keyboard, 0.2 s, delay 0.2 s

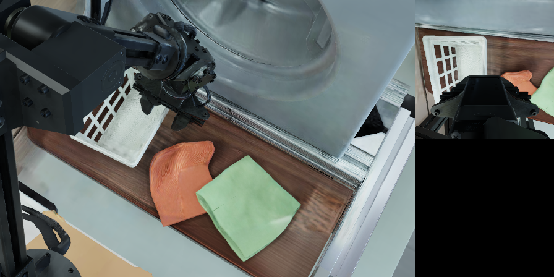R -54 620 309, -22 97 12, 87 25 -43, 35. Camera 694, 0 92 40, 100 0 0

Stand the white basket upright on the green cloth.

> a1 f5 w1 x35
